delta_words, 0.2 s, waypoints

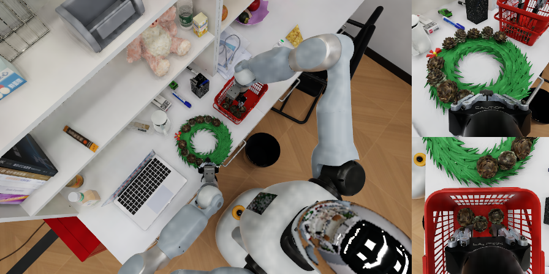R 143 1175 492, -6 100 -6, -77 -1 64, 41. L 11 1189 223, -2 74 67, 100 0 4, 0. Camera 1227, 0 96 27, 100 0 0

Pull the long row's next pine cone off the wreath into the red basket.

R right 2 up 54 near 1 cw 4 close 1
